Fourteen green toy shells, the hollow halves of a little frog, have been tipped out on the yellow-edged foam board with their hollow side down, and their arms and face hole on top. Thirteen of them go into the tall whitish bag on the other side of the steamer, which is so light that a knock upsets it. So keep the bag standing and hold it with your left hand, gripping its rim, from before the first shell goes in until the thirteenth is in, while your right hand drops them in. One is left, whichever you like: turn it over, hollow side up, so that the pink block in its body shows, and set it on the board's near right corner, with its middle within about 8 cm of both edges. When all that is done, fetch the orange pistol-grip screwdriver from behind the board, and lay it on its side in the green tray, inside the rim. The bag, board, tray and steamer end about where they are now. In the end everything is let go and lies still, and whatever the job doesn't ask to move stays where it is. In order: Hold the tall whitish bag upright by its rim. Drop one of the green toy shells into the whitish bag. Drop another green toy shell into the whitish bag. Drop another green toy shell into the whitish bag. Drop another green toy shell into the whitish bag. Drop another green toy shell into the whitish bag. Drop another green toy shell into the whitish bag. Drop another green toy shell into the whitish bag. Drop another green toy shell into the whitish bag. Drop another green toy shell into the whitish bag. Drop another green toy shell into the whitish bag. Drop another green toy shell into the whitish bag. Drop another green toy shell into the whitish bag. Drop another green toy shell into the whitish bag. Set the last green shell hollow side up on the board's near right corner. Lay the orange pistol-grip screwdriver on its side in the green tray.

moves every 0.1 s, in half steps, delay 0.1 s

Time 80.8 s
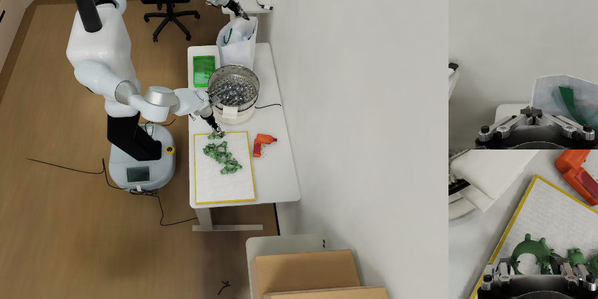C562 R497825446534594492546477414058e439692397 L541781619572570506506503400003e408684622

R506448500e484458497
R506478500e496476506
hold
hold
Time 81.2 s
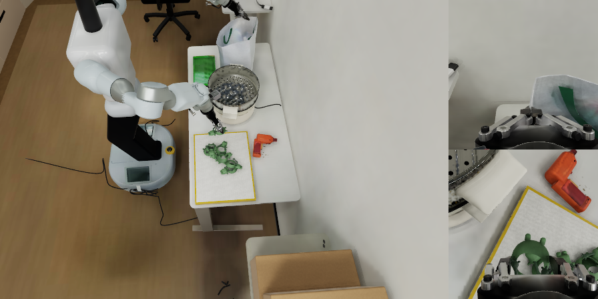C562 R498819446535593493545476414058e437686396 L541781619572570506506503400003e408684622

R496500504
R496502504
hold
hold
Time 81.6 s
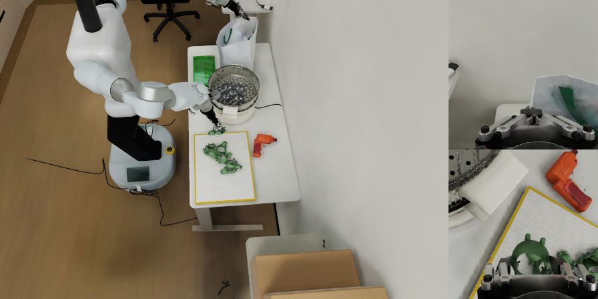C562 R497819446535594493545477414058e437685396 L541781619572570506506503400003e408684622

hold
R500464504502498498490
R500430506
R508390525509494493490
R514370545515490489490e445426480
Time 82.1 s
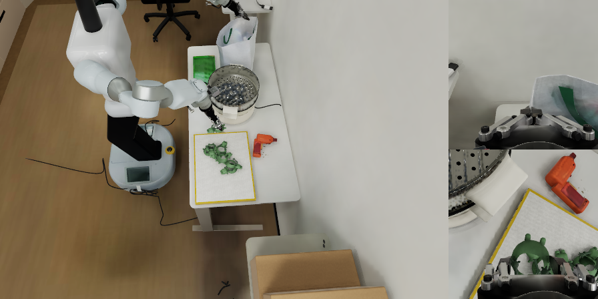C562 R496811447535594495547478415058e433681394 L541781619572570506506503400003e408684622

R515370567519486487490e449426490
R518376578519484485490
R514392595521482484490
R516404606523482484490
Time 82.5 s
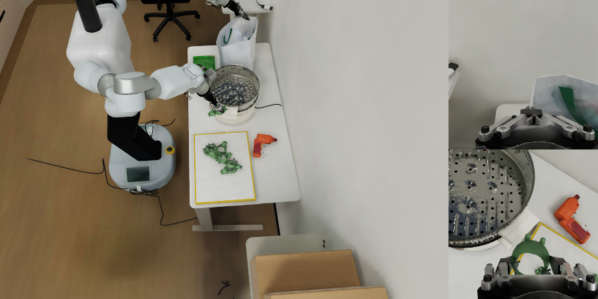C562 R499787462542590511554485417058e425670391 L541781619572570506506503400003e408684622

R513420613525480484490e491470513
R515428618527478484490e500474520
R510440619523476484490
R512446623526478482490
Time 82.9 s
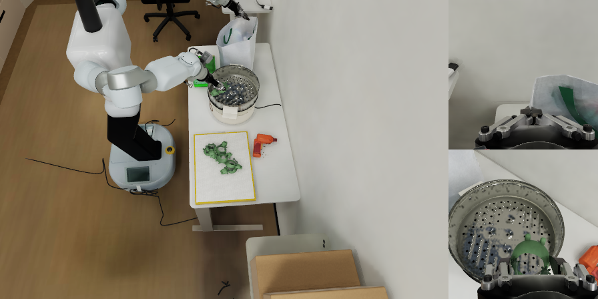C562 R502769490549579537566494425058e425666394 L541781619572570506506503400003e408684622

R512458627527478484490
R510468627527478486490
R512476629525478486490e552550528
R509482633525478486490e558560533
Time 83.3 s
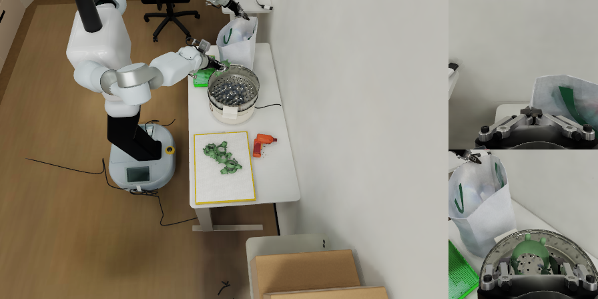C562 R504761513550565557575499434058e430669398 L541781619572570506506503400003e408684622

R509488635527478486490
R507496635525478488490
R507502637523480488490
R509506639521480488490e560578573
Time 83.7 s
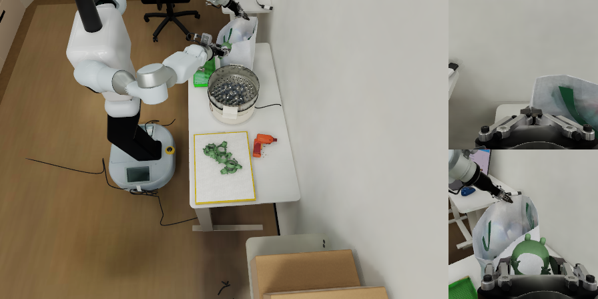C562 R507755544546544577585502448058e443682410 L541781619572570506506503400003e408684622

R507516643519480489490e558590581
R509518643521484492490
R507528641517486493490
R505532641515486493490e532594605
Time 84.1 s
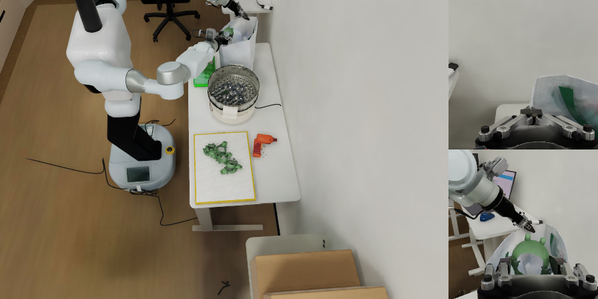C562 R510757572539529587591501459058e452696426 L541781619572570506506503400003e408684622

R503530613508492495490e519586584
R501530582
R500518544502498502530
R501508516500498500530
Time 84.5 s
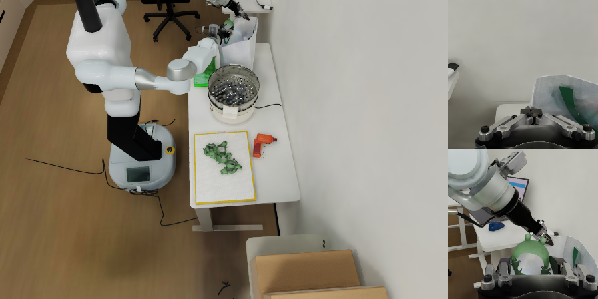C562 R510761588536525590593500462059e456707439 L541781619572570506506503400003e408684622

R504504500500500500526e500518496
R504502498500502500509e500516494
R506502496
R504502496
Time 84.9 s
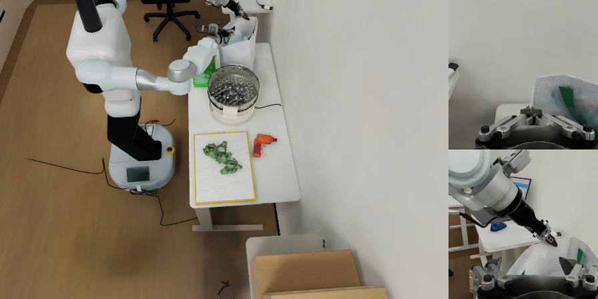C562 R510762590536525590593501463087e456709440 L541781619572570506506503400003e408684622

hold
hold
R500496470498500500461
R499494442498500500461
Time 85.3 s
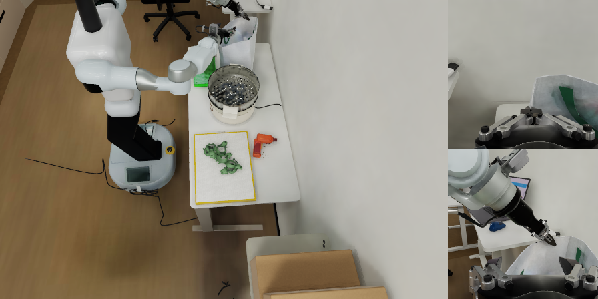C562 R510762589536525590593501462082e456709438 L541781619572570506506503400003e408684622

R496494397492498501471
R490500371484496503490e475480382
R493500357480496502500e466478375
R494500355480496502500
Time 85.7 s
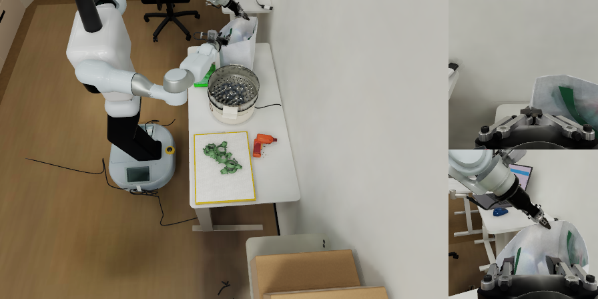C562 R506763570532534588594499466048e452705422 L541781619572570506506503400003e408684622

R494506355476494502500
R493512357474494504500
R495514359472494504500e451476414
R491518361470494502500e450484422
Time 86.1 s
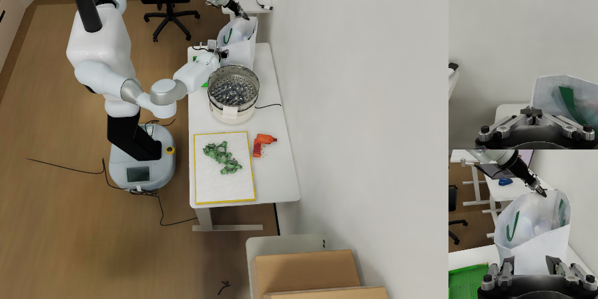C562 R502768538524554580596496473048e443697402 L541781619572570506506503400003e408684622

R493520365472494504500
R489526367469492506500
R492530369468492503500
R492532371468492503500
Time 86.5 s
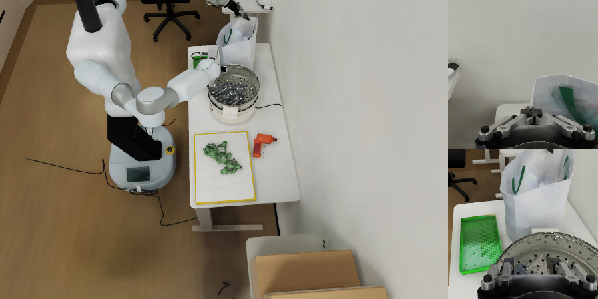C562 R499774515518570569598495480048e436692392 L541781619572570506506503400003e408684622

R490536373468492503500
R492540373466492503500
R490544373465492505500
R492546375467492505500
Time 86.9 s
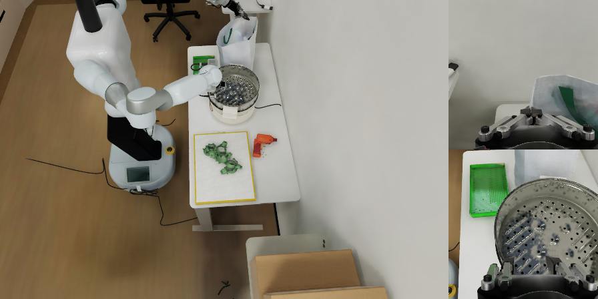C562 R494785486509587549599495490048e430686387 L541781619572570506506503400003e408684622

R492552375468492503500
R490556377468492503500
R488560381471492506500
R487564383472492504500
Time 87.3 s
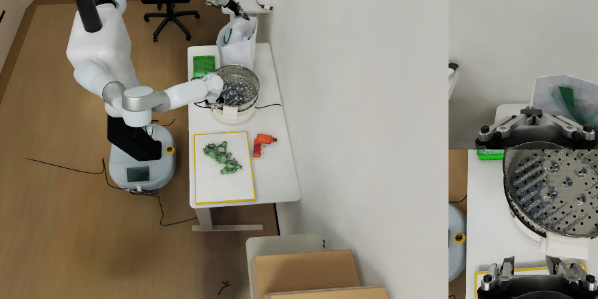C562 R492795464504595530600497497048e428683387 L541781619572570506506503400003e408684622

R487574385474494504500
R485578390475494506500
R485586392477496506500
R482592400482494505500e508534495
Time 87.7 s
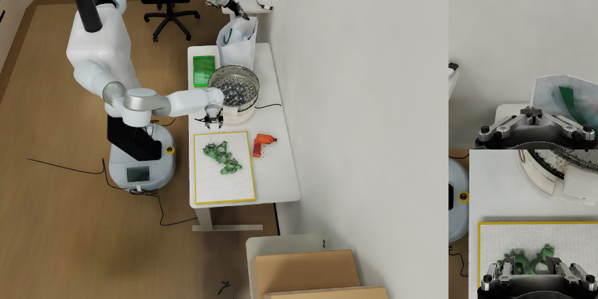C562 R489813438499599511600500503048e429685386 L541781619572570506506503400003e408684622

R486578427490496503500e503536490
R488564447
R496534472
R497512488
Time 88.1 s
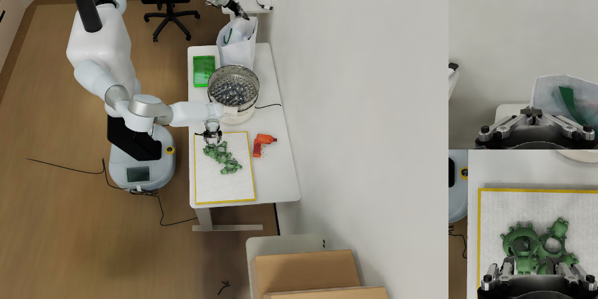C562 R487824428498600506600502505048e429690385 L541781619572570506506503400003e408684622

hold
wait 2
R499504484494488498500
R494510469488476495500
R490528473486470497500
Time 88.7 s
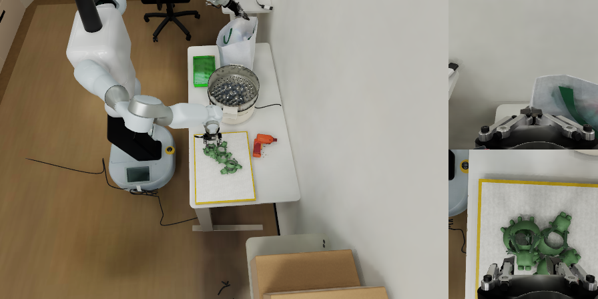C562 R487826424499600503600501510048e430690386 L541782619572570506506503400003e408684622

R492544479486468497500
R491554489490480499500
R488558497498494502500
R494546498e512532505
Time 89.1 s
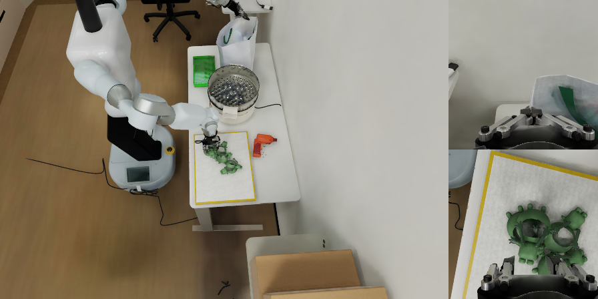C562 R486835421502600496596499526048e433692388 L541782619572570506506503400003e408684622

R496534496
R498518500500500500460
R500508500498500500460
R502502502500500500464
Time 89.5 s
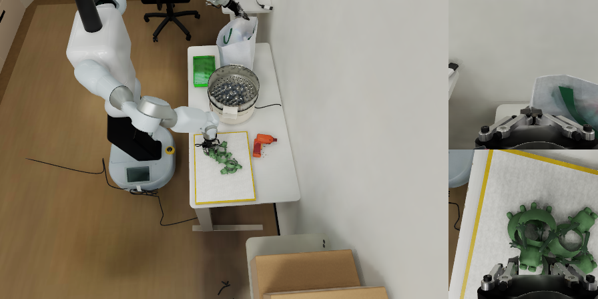C562 R485840420501600496597500526035e434696389 L541782619572570506506503400003e408684622

R502500502500500500468
R500476504500500500468
R497454508500500500468
R501418516
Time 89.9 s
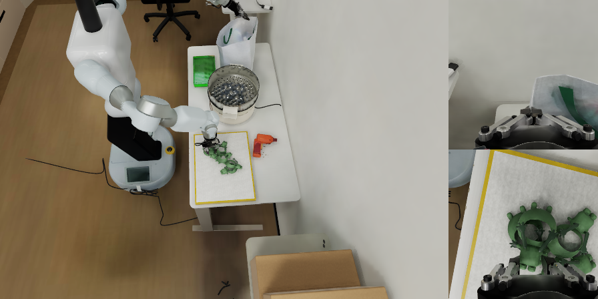C562 R485837421501600496597500526034e433694388 L541782619572570506506503400003e408684622

R500394520
R506394523e464460477
R506410521e468470479
R503450512
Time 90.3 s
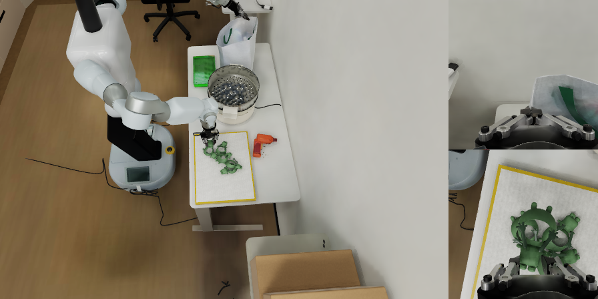C562 R484819424501600495596501526034e428686385 L541782619572570506506503400003e408684622

R504482504
hold
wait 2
R501472518
R505444537502502500490
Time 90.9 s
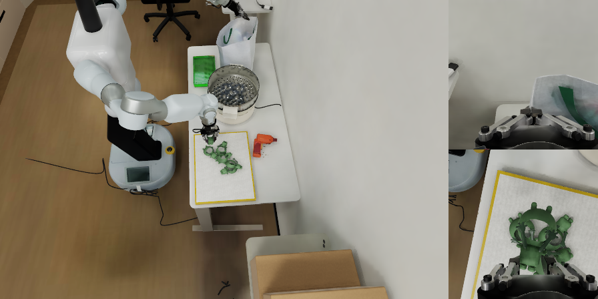C562 R484813425500600495597501525034e426683384 L541782619572570506506503400003e408684622

R518420576512504497490
R522412598520506498490
R523418612524506498490
R527428617524508496490
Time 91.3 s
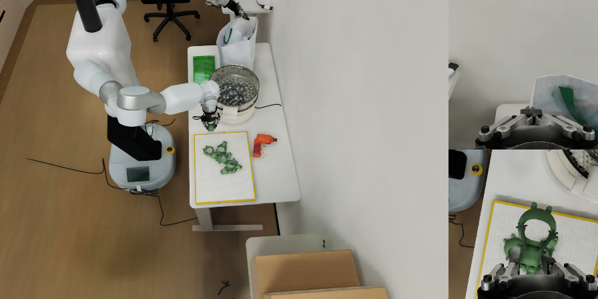C562 R487798444501600508598497521034e426680385 L541782619572570506506503400003e408684622

R526440621528512496490
R526448624530512496490e516520505
R524456622532512499490
R522462626534512499490
